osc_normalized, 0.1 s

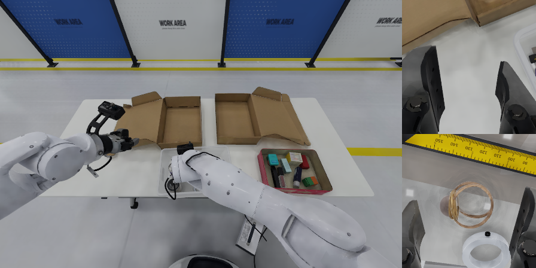R 456 68 26, 26 5 -97, 18 -98 0, 67. L 520 281 221, 66 -25 -71, -36 -93 0, 40. Camera 214 24 682, 58 2 -82, 1 -100 -1

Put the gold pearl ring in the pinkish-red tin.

[-0.002, 0.000, -0.009, 0.000, 0.000, 0.000, -0.13, 0.000, 0.000, 0.000, 0.000, 0.000, 0.000, 0.31]
